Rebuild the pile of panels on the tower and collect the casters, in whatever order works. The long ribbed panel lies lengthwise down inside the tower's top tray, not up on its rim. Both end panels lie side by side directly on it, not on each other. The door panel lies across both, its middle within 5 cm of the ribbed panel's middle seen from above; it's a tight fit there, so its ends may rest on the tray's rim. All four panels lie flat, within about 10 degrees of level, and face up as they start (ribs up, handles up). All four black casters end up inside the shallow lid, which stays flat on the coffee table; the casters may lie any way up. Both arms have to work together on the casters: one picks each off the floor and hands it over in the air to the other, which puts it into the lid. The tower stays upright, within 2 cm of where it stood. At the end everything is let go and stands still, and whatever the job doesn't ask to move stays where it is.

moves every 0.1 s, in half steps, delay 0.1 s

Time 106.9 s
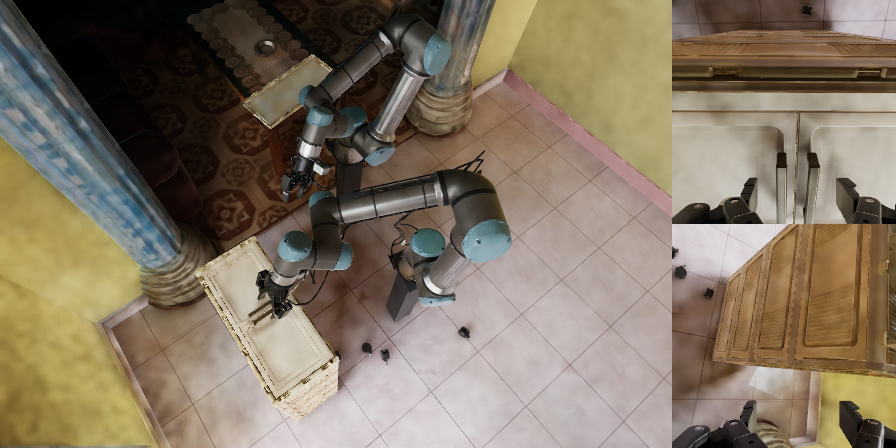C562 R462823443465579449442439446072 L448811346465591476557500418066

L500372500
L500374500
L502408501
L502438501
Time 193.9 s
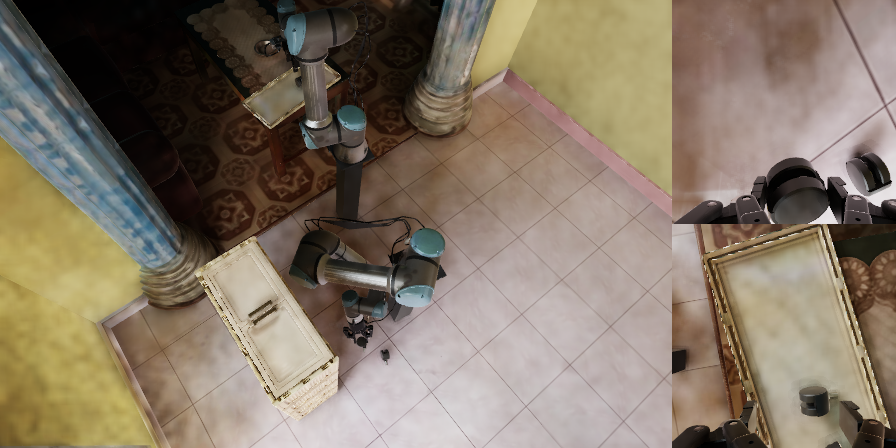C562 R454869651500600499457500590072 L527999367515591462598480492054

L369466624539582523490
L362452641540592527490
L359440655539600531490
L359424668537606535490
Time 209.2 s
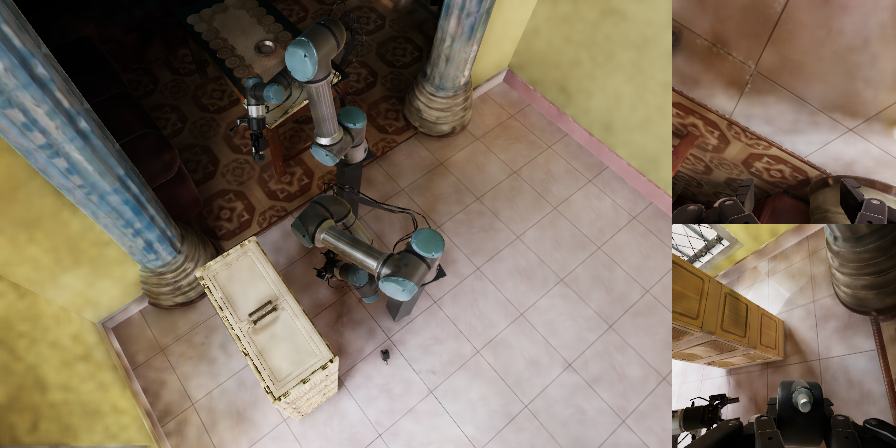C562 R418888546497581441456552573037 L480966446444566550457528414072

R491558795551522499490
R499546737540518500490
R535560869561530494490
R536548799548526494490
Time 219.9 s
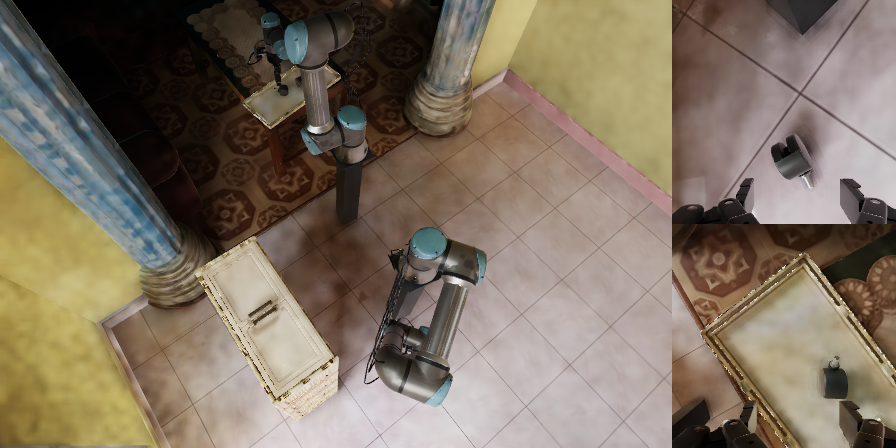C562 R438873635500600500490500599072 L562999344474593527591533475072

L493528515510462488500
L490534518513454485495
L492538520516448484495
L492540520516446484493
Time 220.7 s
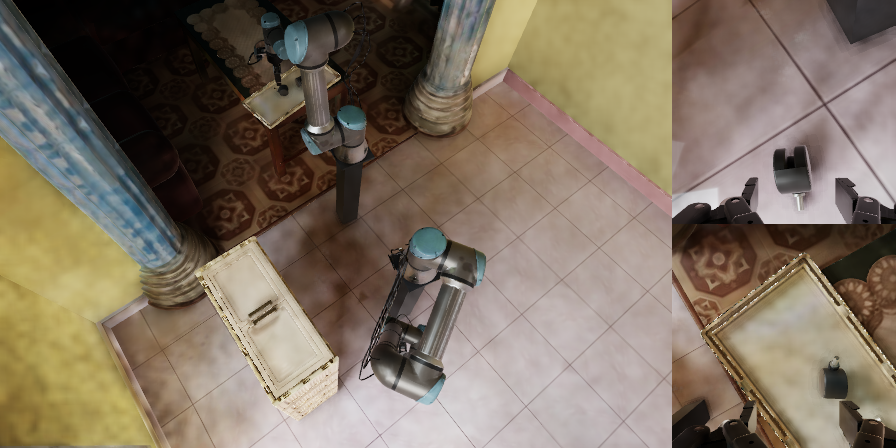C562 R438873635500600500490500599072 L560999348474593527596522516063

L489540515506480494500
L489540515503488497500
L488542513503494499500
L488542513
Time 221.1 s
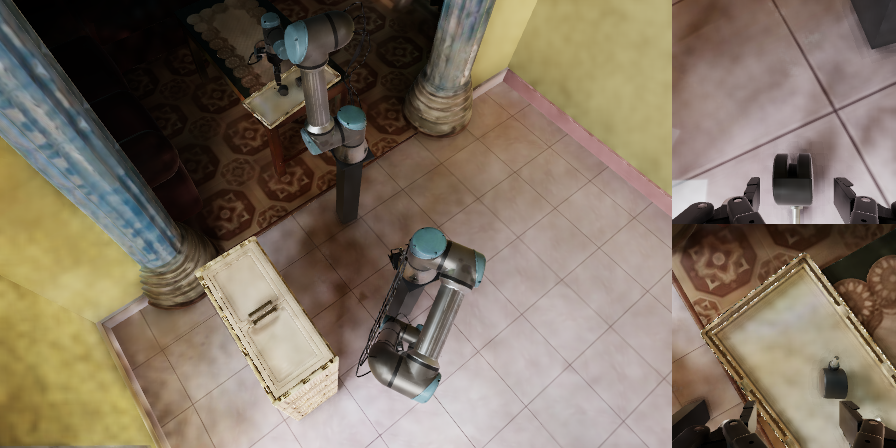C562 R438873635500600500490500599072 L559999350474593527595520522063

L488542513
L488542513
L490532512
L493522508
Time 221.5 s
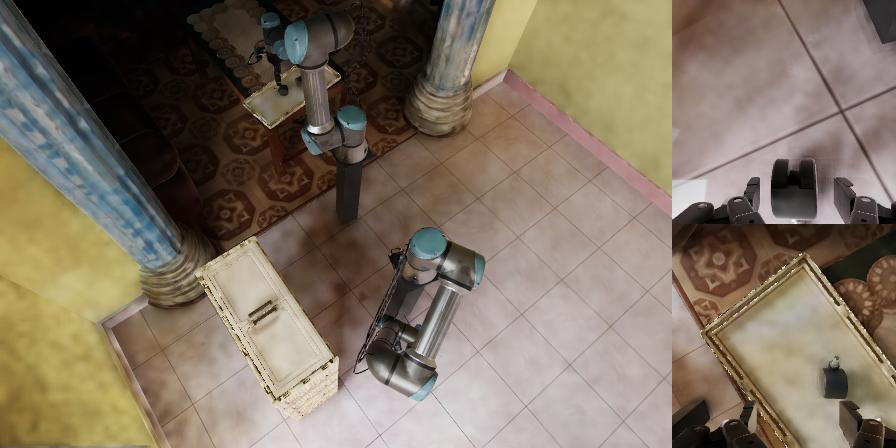C562 R438873635500600500490500599072 L558999351474593527595520523063

L496514505500500500460
L497506503500500500460
L497504501500500500460
hold
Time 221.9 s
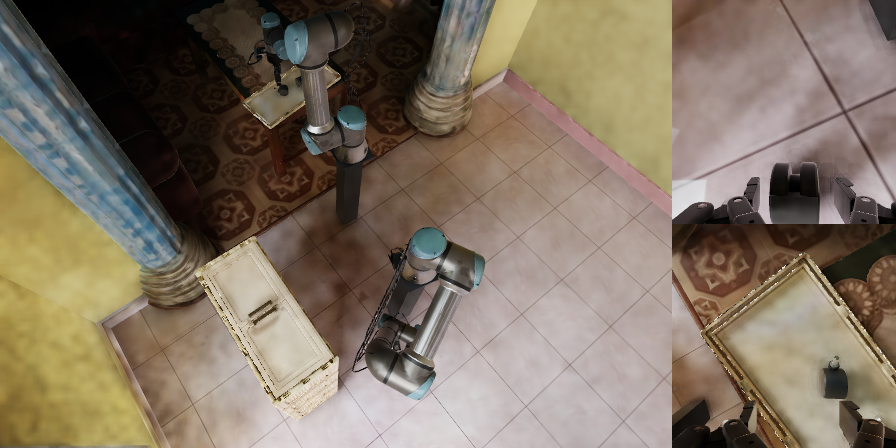C562 R438873635500600500490500599072 L557999351474593527595520523050

L499502502500500500460
L499500502500500500464
L499470502500500500464
L499442502500500500464
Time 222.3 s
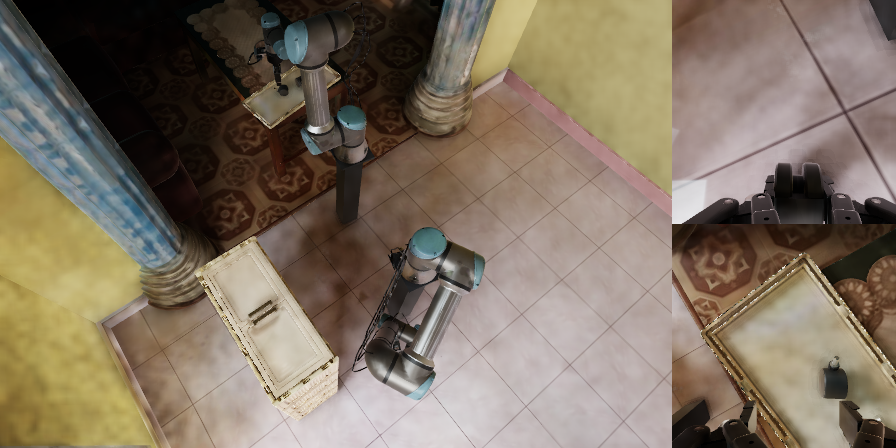C562 R438873635500600500490500599072 L557999352474593527595520522036

L500412500
L499394497
L499414497
L498438499
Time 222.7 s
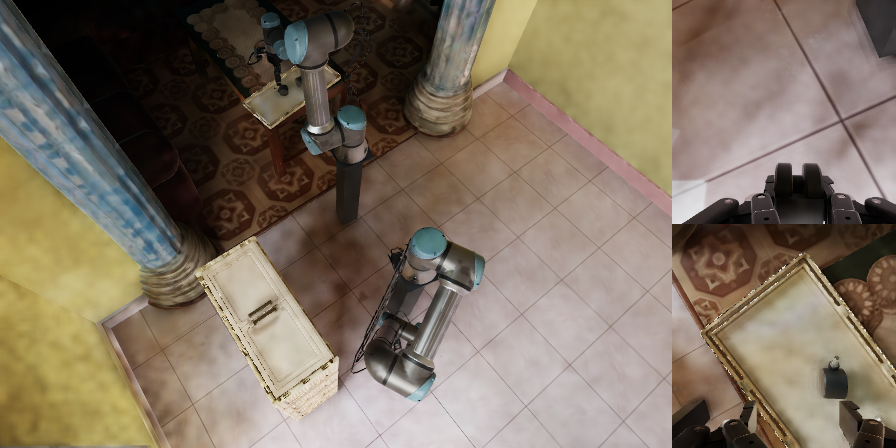C562 R438873635500600500490500599072 L557999352474593528595520522036

L498464499
L498482499
L498492499
L498496499
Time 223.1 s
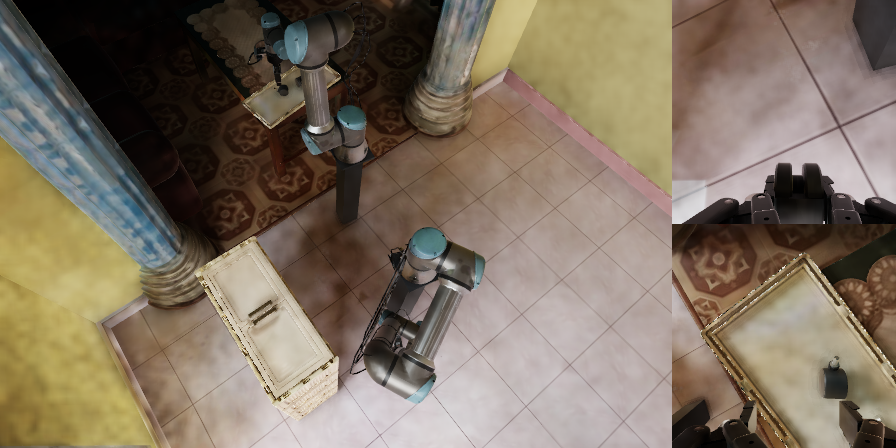C562 R438873635500600500490500599072 L557999352474593528595520522036

hold
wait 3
L491504495497504503490
L465512485488516511490
L424522474475536526490
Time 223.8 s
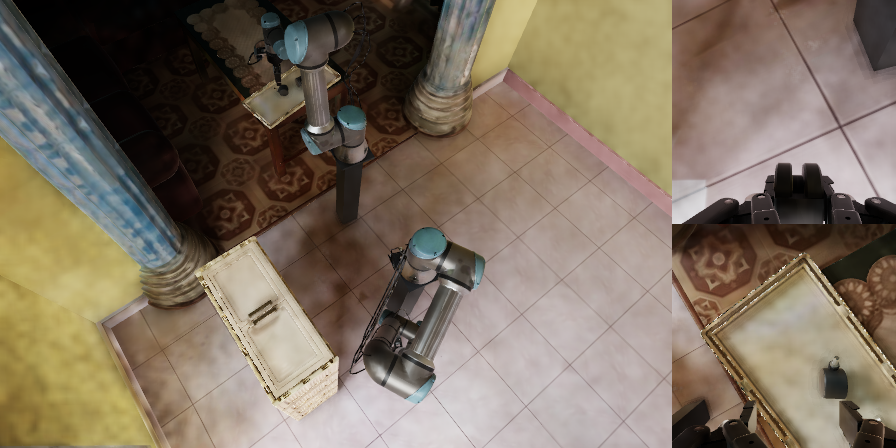C562 R438873635500600500490500599072 L556999351474593527595520522036

L375532469458562541490
L328534473442586559490
L287526490427608573490
L261512520414624586490
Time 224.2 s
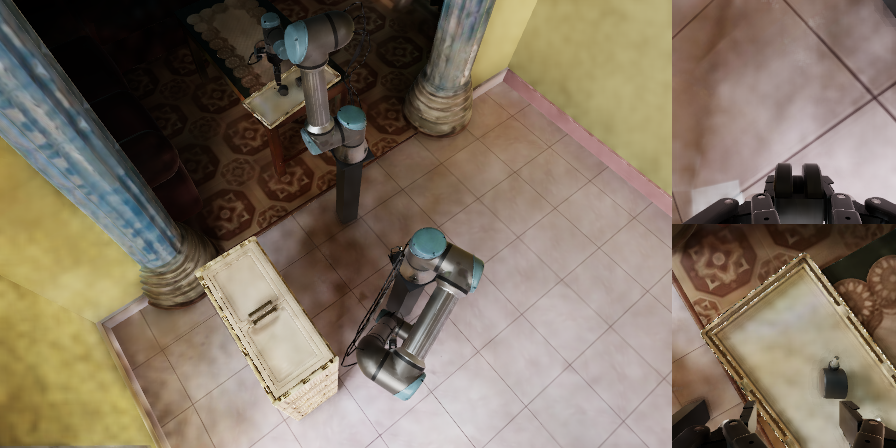C562 R438873635500600500490500599072 L540999347463591518592539491036

L254494561407636597490
L266474605400642605490
L293454647399642609490
L334440676401636609490
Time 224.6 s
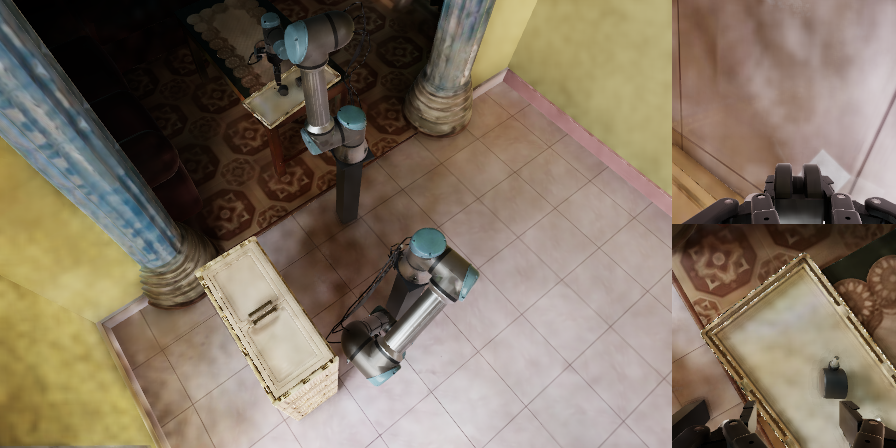C562 R438873635500600500490500599072 L510999354437576514548553430036

L379434693406624605490
L422434687417608598490
L458442667432588583490
L483456629449566564490
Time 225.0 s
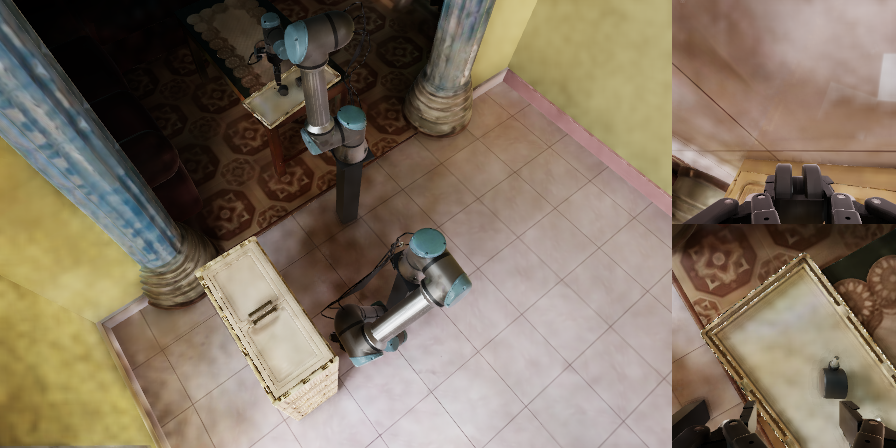C562 R438873635500600500490500599072 L495999376419552527486527405036

L496472585468542542490
L502484549480524523490
L502492526490512512490
L502498513494506505490
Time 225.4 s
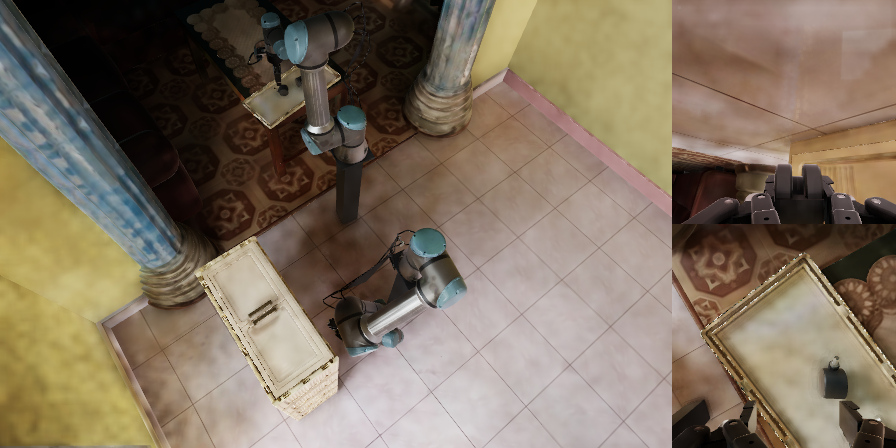C562 R438873635500600500490500599072 L494999385416542535467511406036

L502500507
L503502503
hold
L504502501
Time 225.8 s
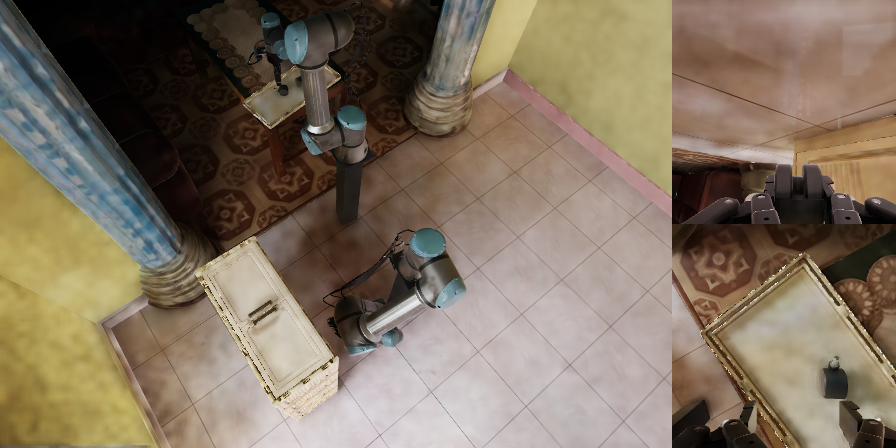C562 R438873635500600500490500599072 L494999386416541536465510407036

L504502499
L504502499
L504502499
L504502501
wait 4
L499498504497502501490
L486486517490510505490
L468466536478520510490
L449442564464534516490
L430416591449546522490
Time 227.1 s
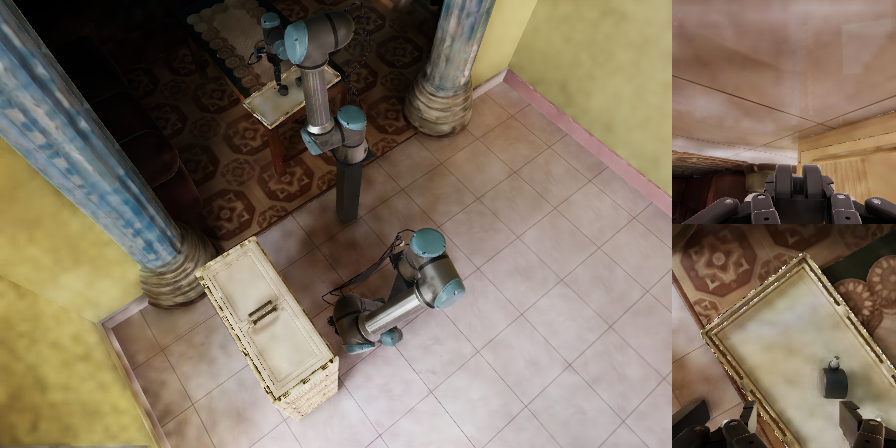C562 R438873635500600500490500599072 L493999389417541538460504408036

L420392622439558529490
L417368650430568535490
L422348675424574541490
L435334693424578548490
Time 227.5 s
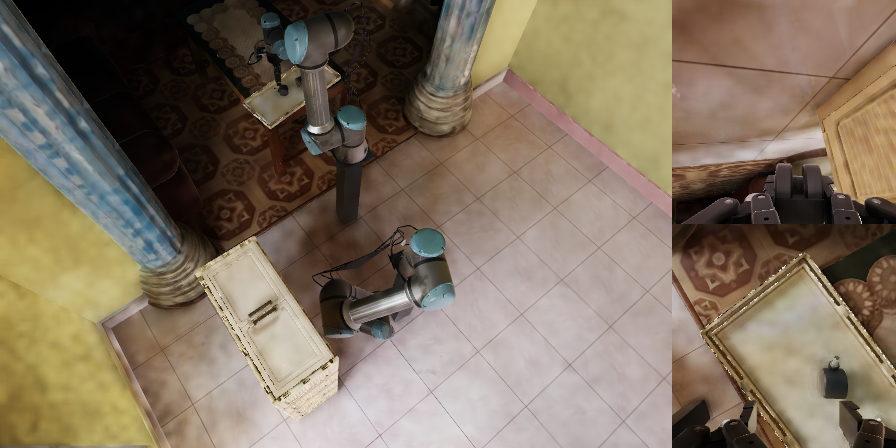C562 R438873635500600500490500599072 L483997404423543546440475424036

L456368654442560538490
L469364660445560541490
L483362660446558544490
L492354665448560547490
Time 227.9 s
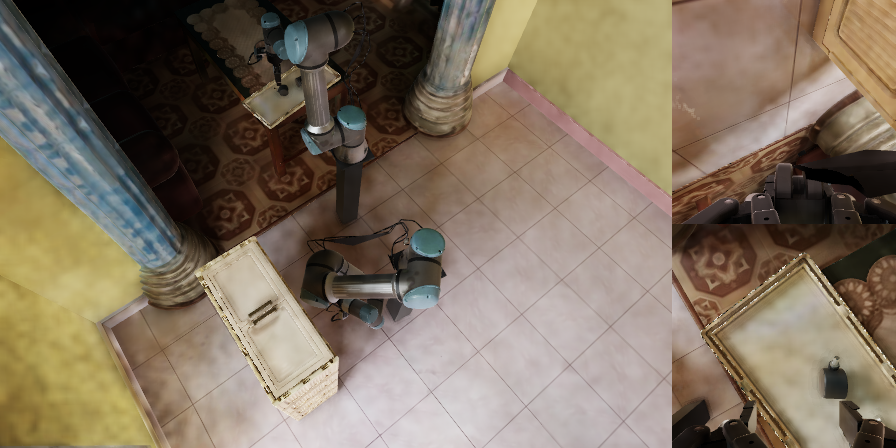C562 R438873635500600500490500599072 L478980424429544555430447452036

L502356660452558546490
L508372641460550542490
L510402608471538533490
L510434570481524521490
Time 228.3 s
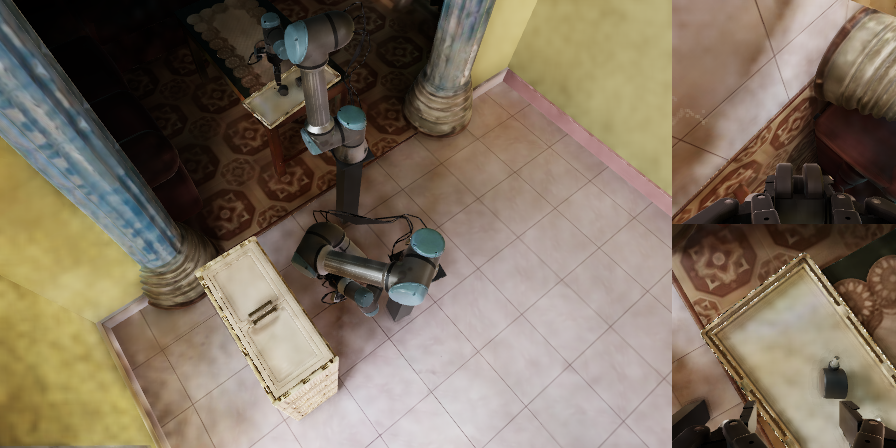C562 R438873635500600500490500599072 L478964442435543563433428480036

L506460542489514513490
L502478521494508506490
L499488510
L498494506
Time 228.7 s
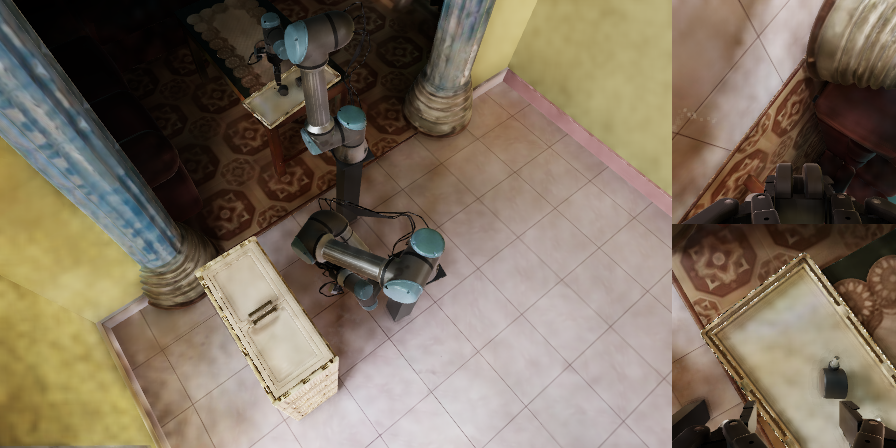C562 R438873635500600500490500599072 L479960447437543565436424488036

L497496503
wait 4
R490506491498498499500
R463528465493490502500
R422562421487478507500
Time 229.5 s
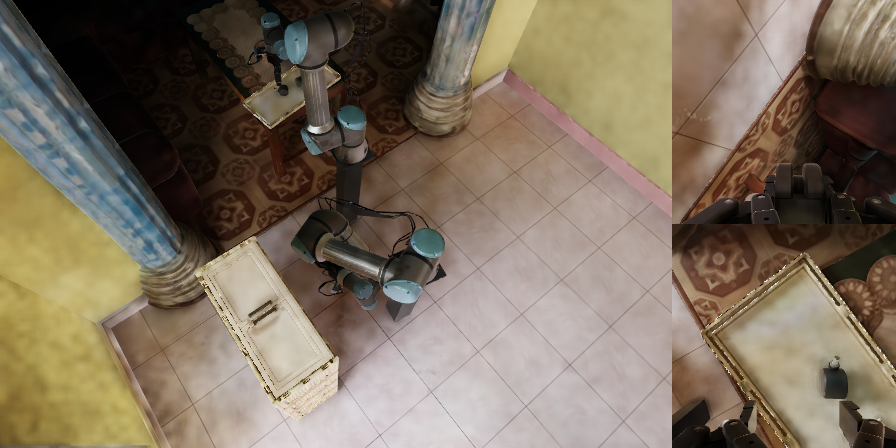C562 R438873634500600499489501599072 L479959447437543565436424488036

R377602363478464510500
R341642291469450513500
R369622316474458511500
R362646258465450510500
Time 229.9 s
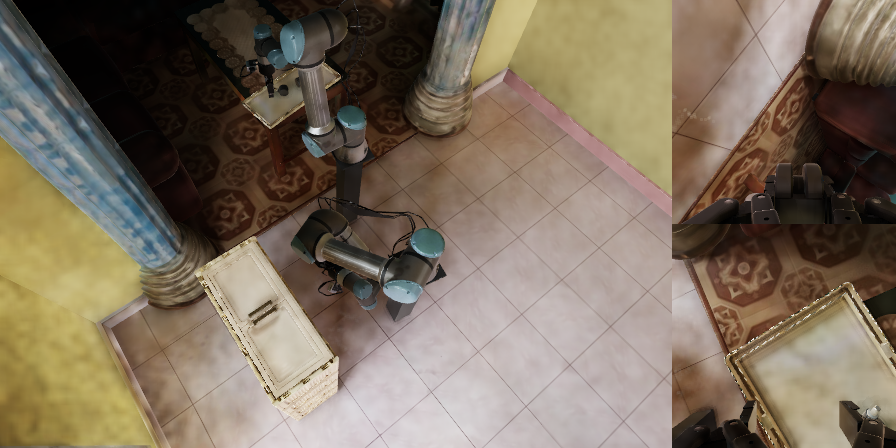C562 R421888614496599488472510595072 L479959447437543565436424488036

R404608313475462507500
R401636241467452506500
R430604296474462504500
R437634214465450506500
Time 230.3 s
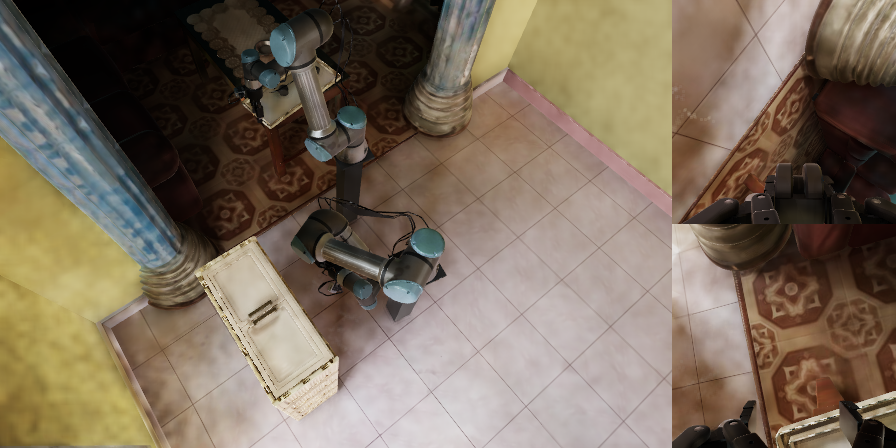C562 R410901591496597477457519588072 L479959447437543565436424488036

R460604274472460504500
R480632190461448503500
R494600257470460501500
R529624180461448498500
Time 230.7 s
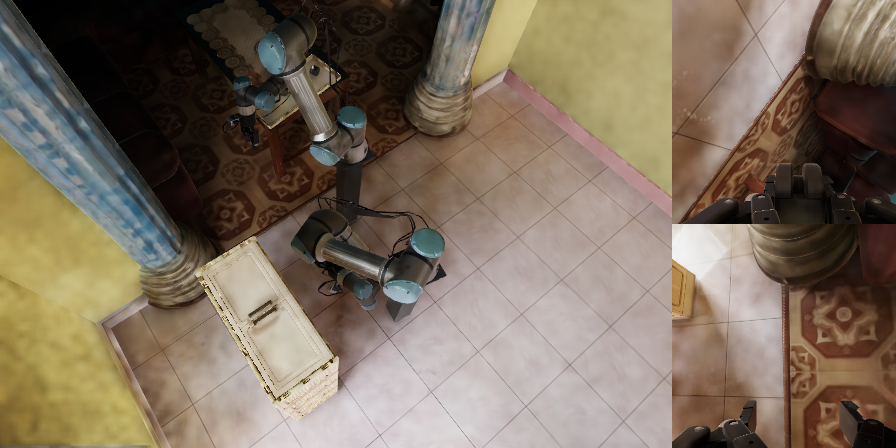C562 R404915559501593464441530575072 L479959447437543565436424488036

R533594253469460499500
R580612185462450494500
R571584260470462495500
R624598205463452492500
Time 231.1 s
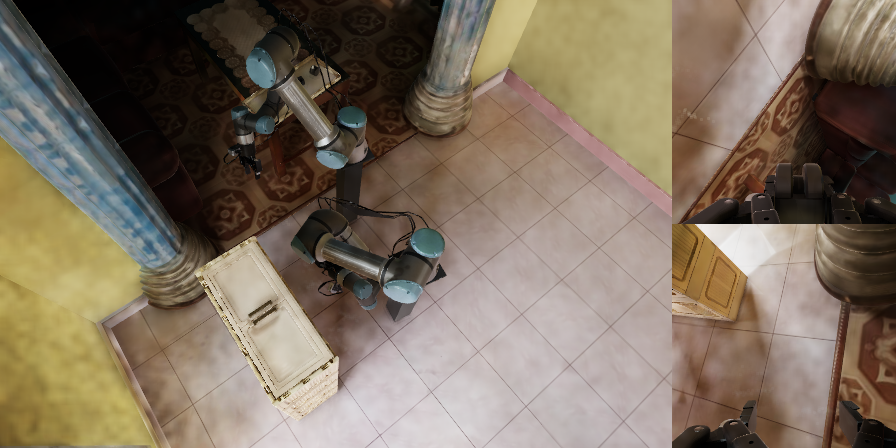C562 R409928525510587451429540557072 L479959447437543565437424488036

R605572279473464494500
R660582238466456489500
R630560306475466492500
R681568278471460487500
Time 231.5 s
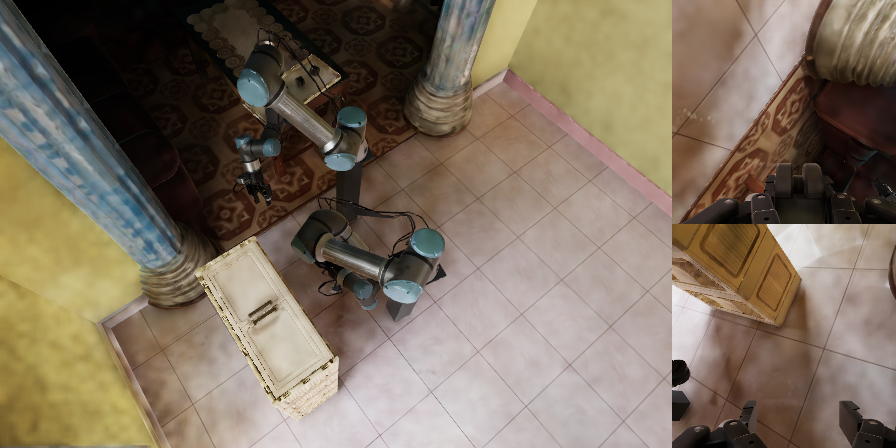C562 R424937496522579443422549539072 L479959447437543565436424488036

R644548335478468489500
R688552322473464485500
R716550325472462483500
R679538363477470487500
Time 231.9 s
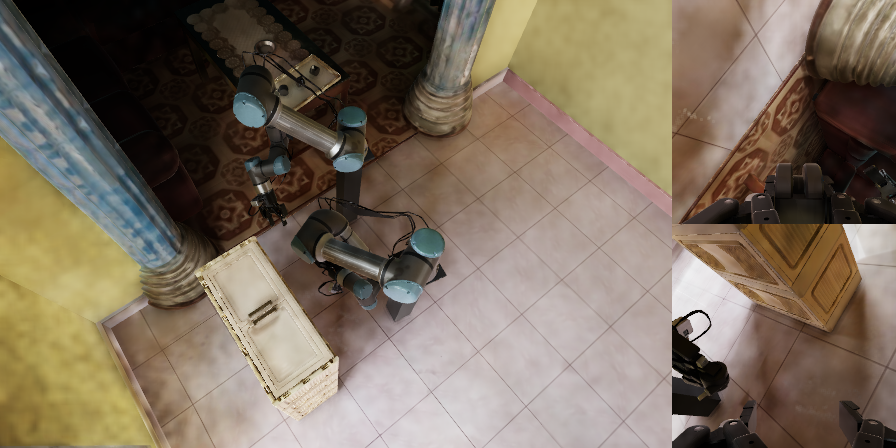C562 R447945471536570439420557519072 L479959447437543565436424488036

R688534376479470485500
R669526402483474488500
R641520425487480489500
R600514449490486493500
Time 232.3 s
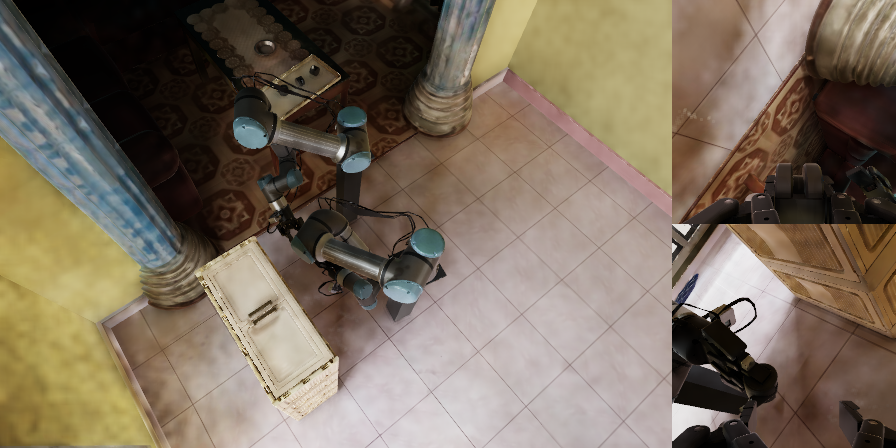C562 R465948459546564438422562507072 L479959447437543565436424488036

R561508471493492496500
R534504485497496497500
R517502493
R509500497
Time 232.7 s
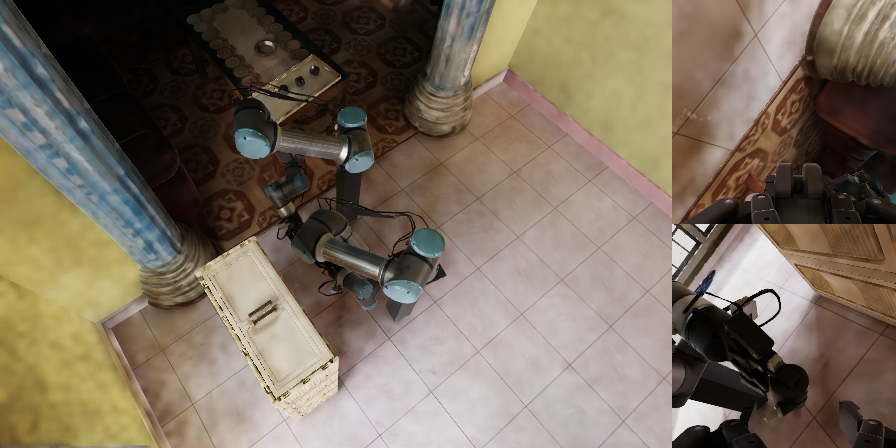C562 R472949455549562438423564503072 L479959447437543565436424488036

R504500499
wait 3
R511514485
R531544455
R557572426
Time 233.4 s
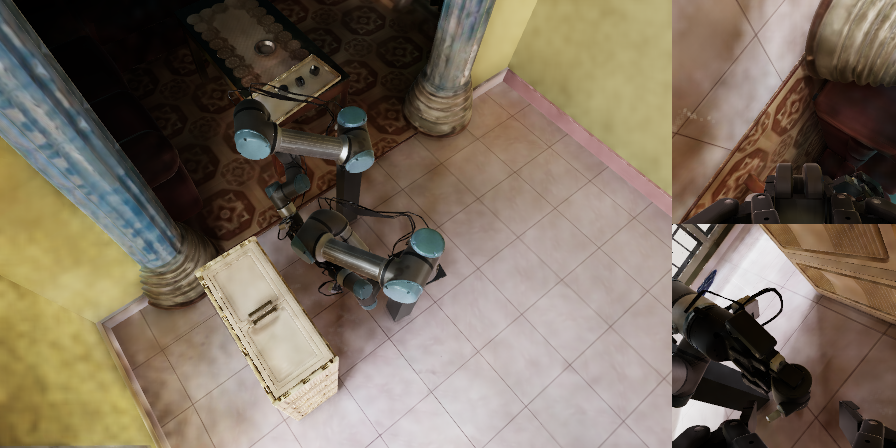C562 R474950454549561438423564503072 L479959447437543565436424488036

R565578420
R556562436
R538540458
R522522477
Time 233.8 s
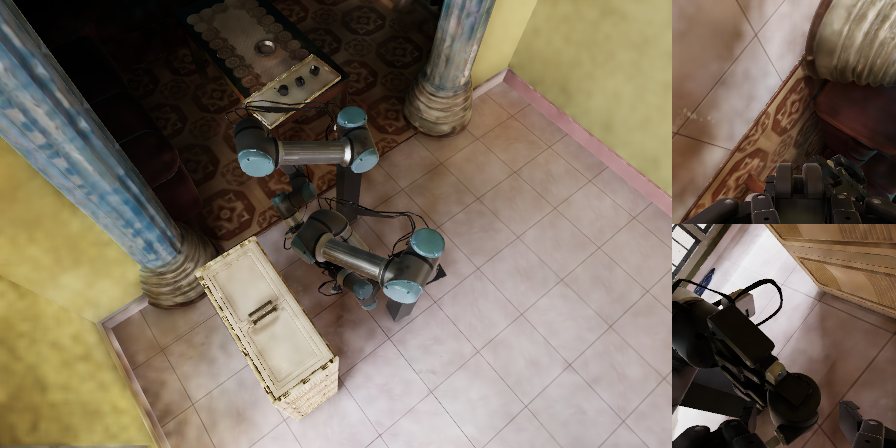C562 R481958446549561438423564503072 L479959447437543565436424488036

R510510488
R504506495
R501502496
hold
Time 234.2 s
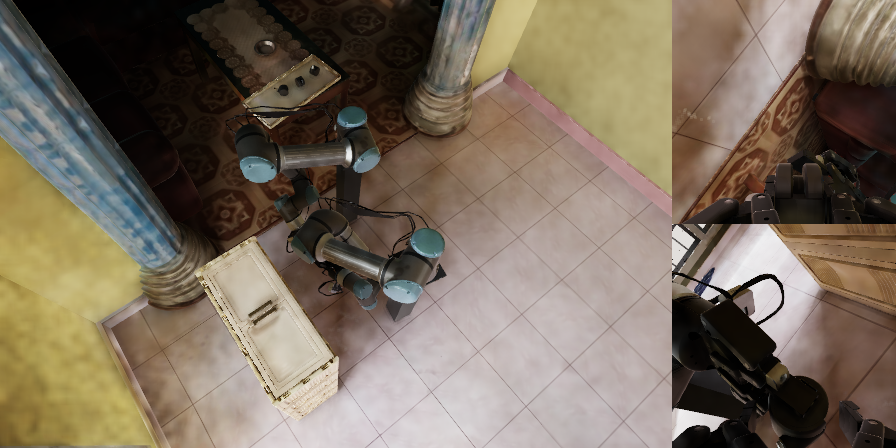C562 R482959445549561438423564503072 L479959447437543565436424488036

hold
R499500497499500502460
R498500499499500502460
R498500499500500500460
